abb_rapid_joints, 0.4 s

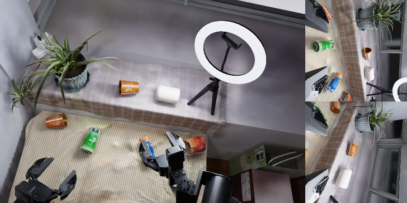R joints -46 -63 66 -139 -76 20 -48, 461 -72 335, 82 39 -42, 45 -89 6, 82. L joints 54 23 18 -149 24 22 -11, 330 228 267, 87 -32 -38, -35 -94 0, 82. Camera 167 24 1144, 47 -8 -88, 11 -98 15
T_ROB_R: MoveAbsJ [-46.4,-63.1,66.3,-138.8,-76.3,20.4,-47.8], vmax, fine, tool0;
T_ROB_R: g_MoveTo 82.1;
T_ROB_L: MoveAbsJ [54.3,23.4,18.2,-149.4,23.7,22.3,-10.8], vmax, fine, tool0;
T_ROB_L: g_MoveTo 82.4;

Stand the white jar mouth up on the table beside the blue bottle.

T_ROB_R: MoveAbsJ [-49.8,-55.2,65.5,-127.8,-58.5,24.0,-30.5], vmax, fine, tool0;
T_ROB_R: g_MoveTo 81.9;
